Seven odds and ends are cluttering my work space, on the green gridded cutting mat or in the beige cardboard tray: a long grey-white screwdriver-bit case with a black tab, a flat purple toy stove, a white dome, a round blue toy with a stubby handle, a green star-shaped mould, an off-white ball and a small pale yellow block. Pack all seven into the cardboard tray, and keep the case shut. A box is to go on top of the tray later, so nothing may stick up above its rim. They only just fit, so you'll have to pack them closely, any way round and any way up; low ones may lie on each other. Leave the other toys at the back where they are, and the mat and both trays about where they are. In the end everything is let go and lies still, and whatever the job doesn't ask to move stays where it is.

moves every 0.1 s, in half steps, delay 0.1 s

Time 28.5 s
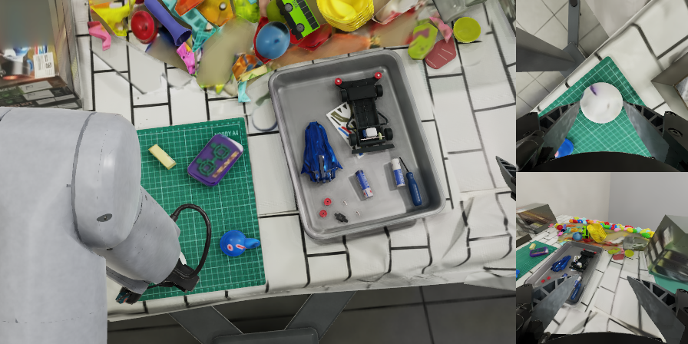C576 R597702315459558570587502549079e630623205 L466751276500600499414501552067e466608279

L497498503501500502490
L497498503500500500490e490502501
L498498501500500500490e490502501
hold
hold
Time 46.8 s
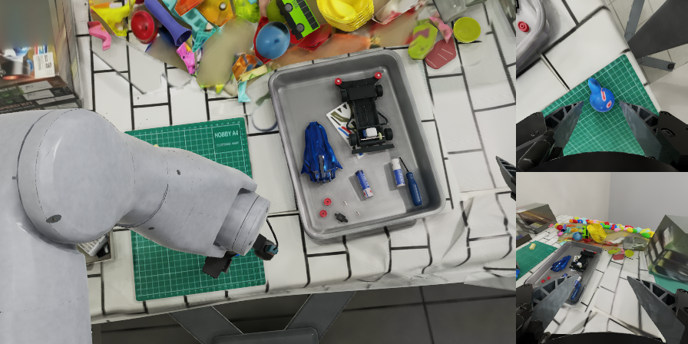C576 R597702315459558570587502549079e630623205 L492749285500600500456500410060e462612280

L500516500
L500508500
L500504500500500500472
L500502500500500500473
L497502497498500501484
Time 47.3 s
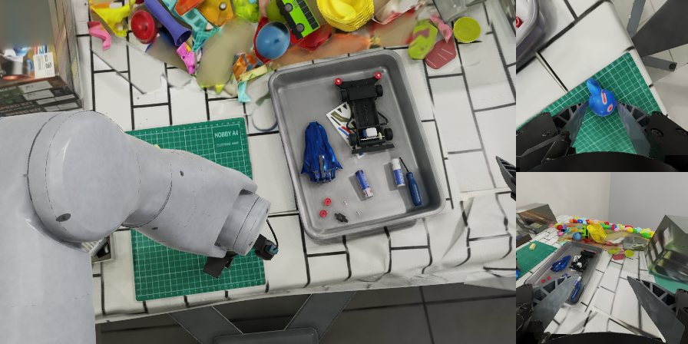C576 R597702315459558570587502549079e630623205 L492751286500600500456501410043e462614280

L497500497498500501489
L497500497500500500489
L497500497500500500489
hold
hold
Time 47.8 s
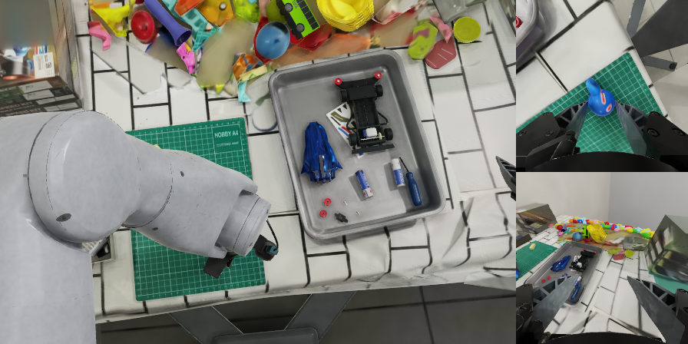C576 R597702315459558570587502549079e630623205 L492751286500600500456501410043e462613280

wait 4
L499490498
L499482498
L502462509
L504446507
L495436515503508500490
L486434520503516500490
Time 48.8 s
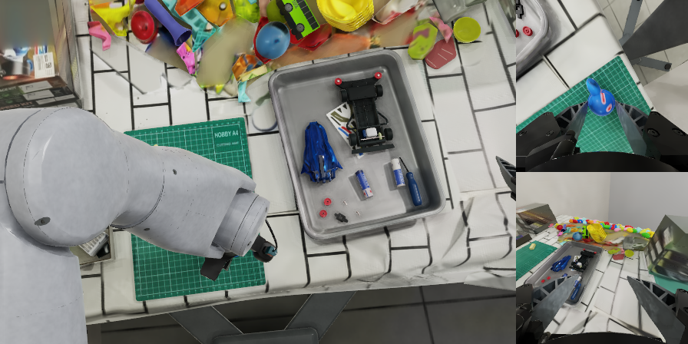C576 R597702315459558570587502549079e630623205 L491741284500600499453499411043e461606278

L463454537503540500490
L443474547502560499490
L429488553503564500490
L428494554504564502490
L429496553504566502490
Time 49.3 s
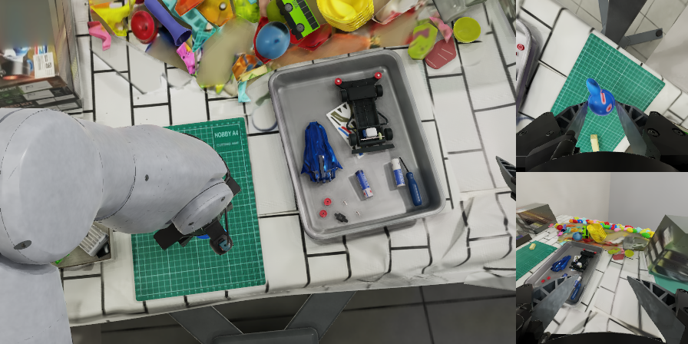C576 R597702315459558570587502549079e630623205 L477735293500600499415500447043e459597275

L431498552503566500490
L430498550503566500490
L430500550503566500490
L431502546501564502490
L431504546500564500490
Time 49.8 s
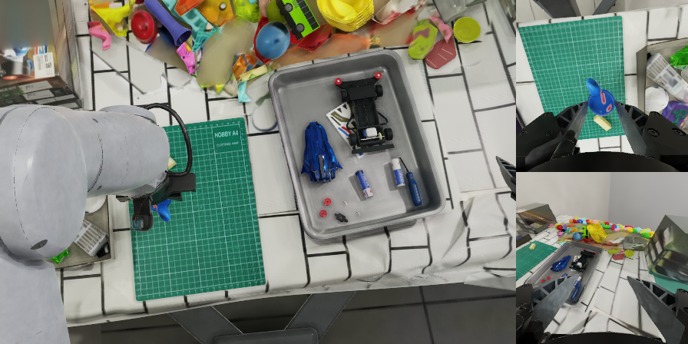C576 R597702315459558570587502549079e630623205 L459735305499600500400500510043e457598275

L432504543502566499490
L430504544502566499490
L430506544502566499490
L430508544503566500490
L430508542501564502490
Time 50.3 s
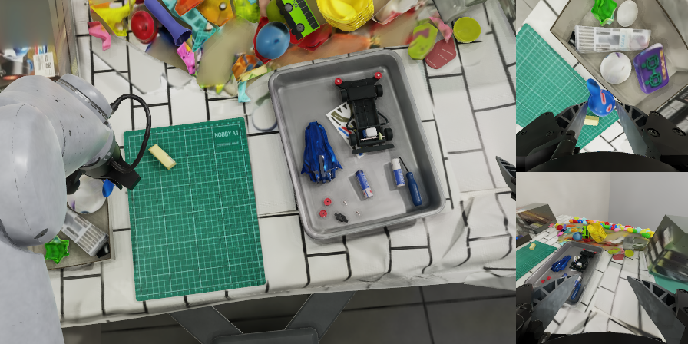C576 R597702315459558570587502549079e630623205 L439737316500600500431500573043e452605277

L432508540500564500490
L447508533500548500490
L461508523501532502490
L485504513502518499490
L495500504
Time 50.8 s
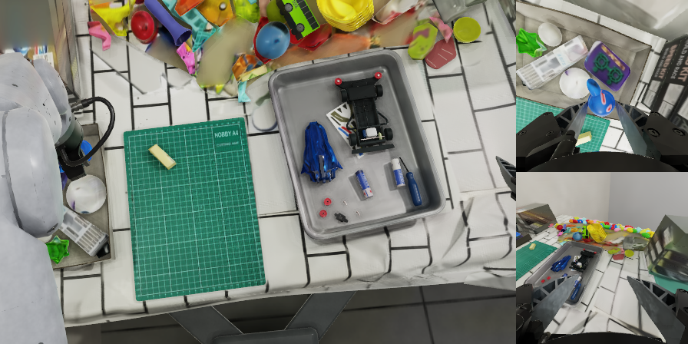C576 R597702315459558570587502549079e630623205 L429739321500600500458500591043e450611279

hold
L503498503
L503498503
L503498503
L503498503
L503500503
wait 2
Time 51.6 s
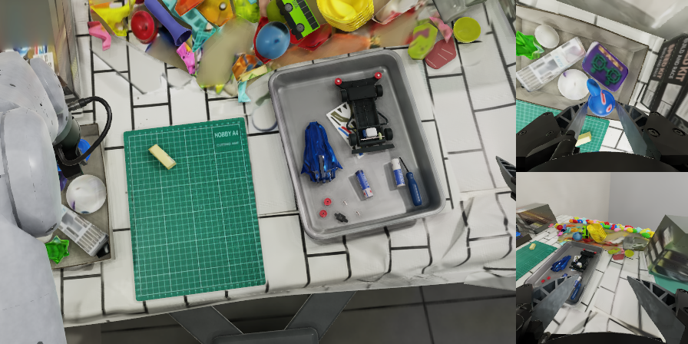C576 R597702315459558570587502549079e630623205 L429739322500600500459500591043e450611279

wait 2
L502502499500498500490
L503504500500496500490
L501512502
L501518502
L503526500
L506530500
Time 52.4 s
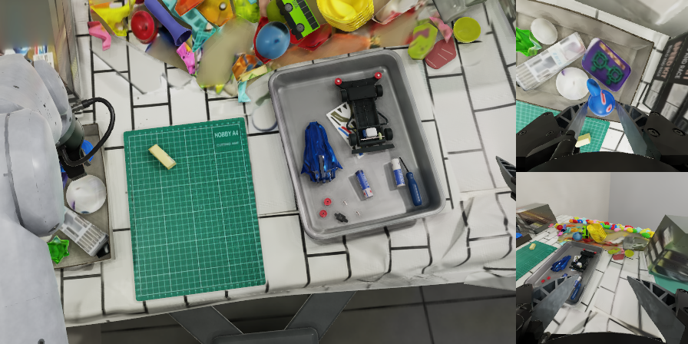C576 R597702315459558570587502549079e630623205 L430742322500600500458500591043e450614279

L506532500
L504532502
L503528503
L501522502
L500514500
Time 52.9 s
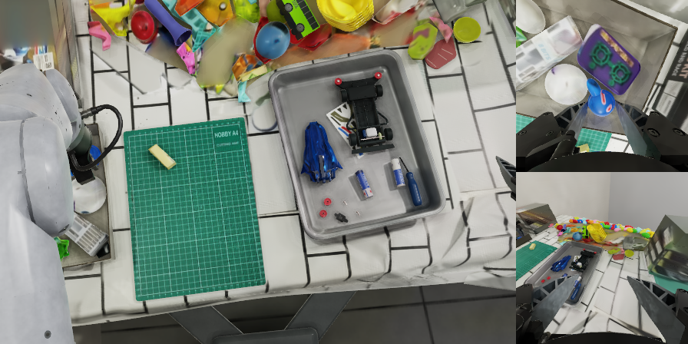C576 R597702315459558570587502549079e630623205 L431749322500600500458500591043e450620280

L500508500
L500504503501500502514
L500502503501500502507
hold
hold
